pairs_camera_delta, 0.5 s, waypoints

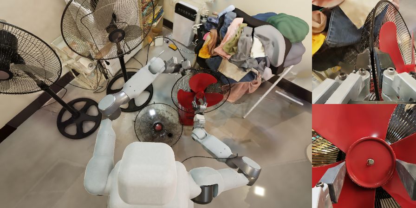R 328 -62 1230, 12 -93 35, 99 12 -3, 63. L 264 -225 1096, 89 -1 46, 13 96 -23, 7. Camera 1505, 1 -44 -90

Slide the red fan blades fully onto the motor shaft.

R: position x=+0 y=+0 z=+0 rotation rx=-0.3 ry=+0.2 rz=+0.0 grip=+16 | L: position x=+0 y=+0 z=+0 rotation rx=-0.4 ry=+0.8 rz=+1.2 grip=+20
